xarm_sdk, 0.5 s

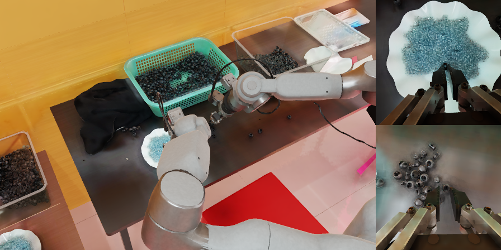R 680 67 19, 41 10 -91, 21 -98 -2, 18. L 626 263 40, 47 -4 -88, -9 -100 0, 5. Camera -50 591 1031, 57 -33 -75, -50 -87 0
right.set_servo_cartesian([680.0, 67.1, 19.3, -178.9, -25.0, 11.8])
right.set_gripper_position(154)
left.set_servo_cartesian([625.8, 263.4, 39.7, 179.9, -28.3, -5.0])
left.set_gripper_position(41)

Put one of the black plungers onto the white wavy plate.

right.set_servo_cartesian([681.2, 65.1, 12.0, -179.5, -25.0, 12.0])
right.set_gripper_position(41)
left.set_servo_cartesian([624.4, 263.2, 33.3, 179.9, -28.0, -5.1])
left.set_gripper_position(144)
